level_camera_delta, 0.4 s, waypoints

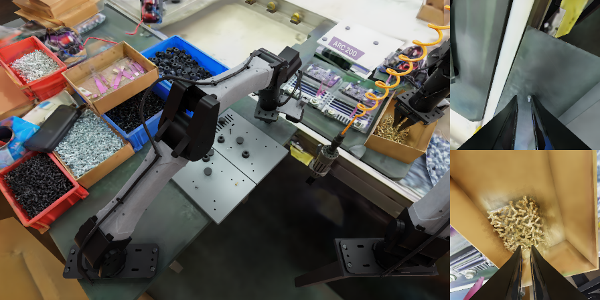R 510 556 441, -2 100 -1, 44 0 -90, 16. L 144 595 507, 18 96 20, -30 25 -92, 24. Camera 614, 0 84 54, 100 0 0

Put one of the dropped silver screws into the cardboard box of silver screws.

R500500500 L499508497498499500501
